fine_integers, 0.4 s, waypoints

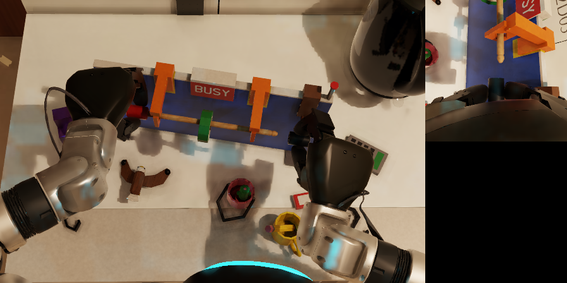R 340 -82 166, 63 46 -63, 73 -6 68, 16, tips -29 73 125, -26 97 121, -56 44 54. L 355 156 176, 22 -25 -94, 97 -6 24, 17, tips 6 74 129, 2 96 132, 43 41 59. Camera 16 30 871, 40 2 -92, 10 -100 2
33951,-8193,16635,17574,20188,12478,1647,-2933,7262,12501,-2582,9714,12120,-5605,4433,5386,35502,15645,17600,20744,18857,-113,1657,623,7402,12925,202,9603,13202,4301,4094,5874

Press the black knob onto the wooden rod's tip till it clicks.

34108,-7822,17167,17280,20092,12709,0,-2933,7260,12502,-2588,9731,12125,-5605,4433,5384,35455,15753,17627,20724,18863,-113,0,624,7419,12914,222,9687,13232,4300,4095,5865
